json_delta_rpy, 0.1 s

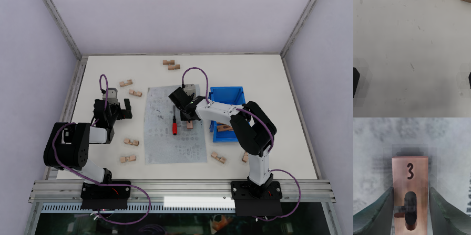R 338 -40 32, 58 -1 -81, 6 -100 6, 28. L 379 286 47, 92 -6 -38, -5 -100 4, 87. Camera -173 1 948, 48 2 -88, 1 -100 -2

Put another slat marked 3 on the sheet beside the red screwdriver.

{"right": {"position": {"x": -0.2, "y": 0.4, "z": -0.1}, "rotation": {"roll": 0.0, "pitch": 0.1, "yaw": 0.2}, "grip": 0.00}}
